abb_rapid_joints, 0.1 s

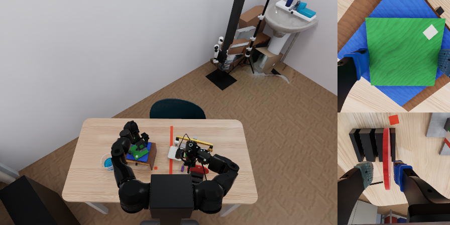R joints 55 38 -73 92 54 25 -85, 251 -119 144, -6 -16 -99, 98 -22 -2, 29. L joints -73 -24 86 31 79 -37 -81, 338 196 140, -22 -14 -97, -56 83 0, 89. Camera -180 -2 1279, 57 1 -82, 1 -100 -1
T_ROB_R: MoveAbsJ [55.3,38.1,-73.2,92.1,54.4,25.3,-84.7], vmax, fine, tool0;
T_ROB_R: g_MoveTo 28.6;
T_ROB_L: MoveAbsJ [-72.9,-24.4,85.8,30.8,79.0,-36.9,-80.7], vmax, fine, tool0;
T_ROB_L: g_MoveTo 88.7;

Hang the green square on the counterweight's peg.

T_ROB_R: MoveAbsJ [57.0,38.1,-73.9,93.1,55.2,23.9,-85.3], vmax, fine, tool0;
T_ROB_R: g_MoveTo 29.5;
T_ROB_L: g_MoveTo 75.9;
